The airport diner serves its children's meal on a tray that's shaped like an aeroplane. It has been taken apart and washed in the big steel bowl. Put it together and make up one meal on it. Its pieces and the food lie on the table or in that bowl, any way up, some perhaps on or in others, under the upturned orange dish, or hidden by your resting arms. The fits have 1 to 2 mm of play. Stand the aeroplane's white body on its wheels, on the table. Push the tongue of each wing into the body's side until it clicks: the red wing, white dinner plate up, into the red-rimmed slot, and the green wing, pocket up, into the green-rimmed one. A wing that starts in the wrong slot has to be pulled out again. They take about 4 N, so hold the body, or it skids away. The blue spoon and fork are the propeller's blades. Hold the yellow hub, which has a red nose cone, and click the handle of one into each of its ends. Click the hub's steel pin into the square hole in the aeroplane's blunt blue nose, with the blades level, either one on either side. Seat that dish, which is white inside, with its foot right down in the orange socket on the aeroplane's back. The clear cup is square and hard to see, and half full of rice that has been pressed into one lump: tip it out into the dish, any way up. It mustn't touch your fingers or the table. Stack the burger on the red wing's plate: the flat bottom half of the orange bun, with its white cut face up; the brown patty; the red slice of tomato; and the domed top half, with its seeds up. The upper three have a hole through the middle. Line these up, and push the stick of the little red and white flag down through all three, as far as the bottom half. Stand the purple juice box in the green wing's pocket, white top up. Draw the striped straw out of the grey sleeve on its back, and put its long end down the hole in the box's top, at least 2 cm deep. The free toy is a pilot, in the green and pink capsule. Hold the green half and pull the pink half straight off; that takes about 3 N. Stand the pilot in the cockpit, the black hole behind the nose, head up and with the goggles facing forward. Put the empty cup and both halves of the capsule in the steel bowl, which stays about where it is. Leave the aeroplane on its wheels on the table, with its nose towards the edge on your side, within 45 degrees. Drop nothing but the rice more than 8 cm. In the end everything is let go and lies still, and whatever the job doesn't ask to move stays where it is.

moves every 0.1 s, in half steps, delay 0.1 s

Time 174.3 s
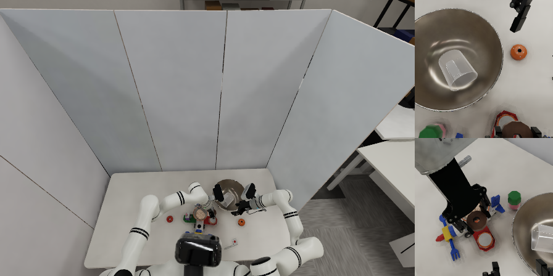C548 R541778361445582515548517586055e598720298 L513792360526596507520502402044e446703328

L501590494
L503560492
L504536496
L502526496
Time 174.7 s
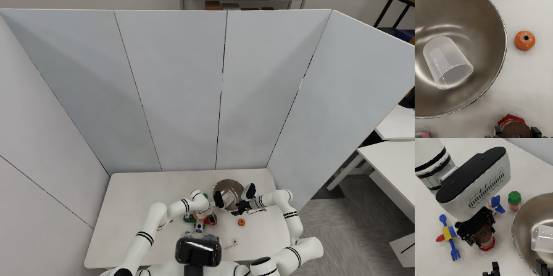C548 R541778361445582515548517586055e598720298 L514808359526596507519502402044e452712324

L502512498
hold
hold
hold
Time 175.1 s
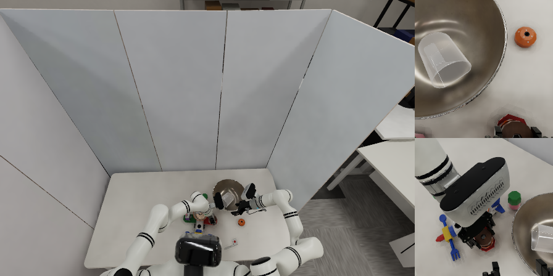C548 R541778361445582515548517586055e598720298 L514811359526596507519502402044e453714322

L502506500498500500490
L502514498498502502490
L502512496
L504506496
L502502500500500500516
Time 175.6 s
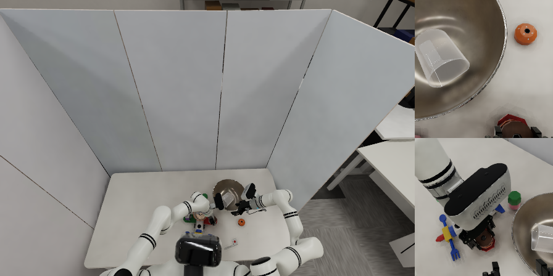C548 R541778361445582515548517586055e598720298 L514813359525597506518501402044e456714321

L502498500500500500516
L502498500500500500512
hold
hold
